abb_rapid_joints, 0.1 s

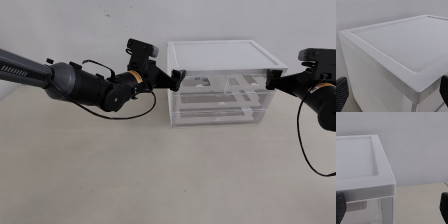R joints 0 90 -32 2 -43 0, 422 -358 227, 97 -15 -17, -15 -99 1, 99. L joints -38 109 -60 1 -35 0, 447 -10 231, 81 -56 -16, -57 -82 0, 99. Camera -2 -14 458, 75 0 -66, 0 -100 0
T_ROB_R: MoveAbsJ [0.1,89.9,-32.5,1.6,-43.4,-0.3], vmax, fine, tool0;
T_ROB_R: g_MoveTo 99.2;
T_ROB_L: MoveAbsJ [-37.8,108.6,-60.3,0.5,-34.6,-0.4], vmax, fine, tool0;
T_ROB_L: g_MoveTo 99.2;

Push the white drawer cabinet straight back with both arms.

T_ROB_R: MoveAbsJ [0.4,90.6,-32.7,1.9,-43.5,-0.7], vmax, fine, tool0;
T_ROB_L: MoveAbsJ [-37.3,108.7,-60.3,-0.4,-33.3,0.5], vmax, fine, tool0;
